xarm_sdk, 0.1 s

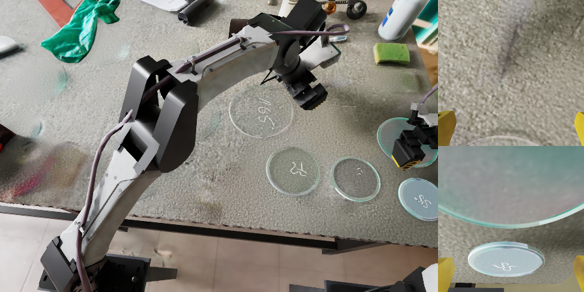R 281 -394 37, -36 -1 -93, 6 -100 -1, 93. L 469 -133 55, 30 -47 -83, -85 -53 0, 93. Camera 30 8 556, 45 9 -89, 11 -99 -4
right.set_servo_cartesian([281.4, -393.7, 36.6, -179.6, 21.0, 3.4])
right.set_gripper_position(844)
left.set_servo_cartesian([468.8, -133.3, 55.2, -179.7, -33.6, -58.0])
left.set_gripper_position(839)

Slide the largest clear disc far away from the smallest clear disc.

right.set_gripper_position(846)
left.set_servo_cartesian([478.3, -120.1, 46.5, -180.0, -33.1, -56.4])
left.set_gripper_position(847)
